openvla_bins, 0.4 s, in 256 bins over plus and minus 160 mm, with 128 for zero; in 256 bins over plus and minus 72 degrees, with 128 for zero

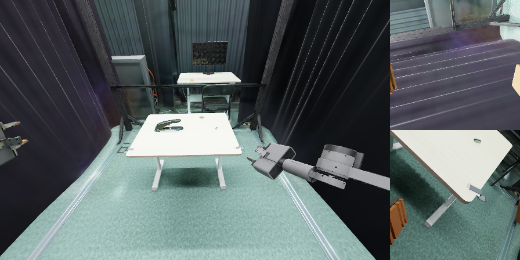R 286 112 635, -25 -8 97, 70 -71 12, 68. L -669 12 503, -20 -39 90, -9 92 38, 68. Base. Head 0 36. Camera 648, -2 -82 -57

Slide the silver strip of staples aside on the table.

128 128 128 128 128 128 255 168 152 134 123 133 172 255 128 128 128 128 128
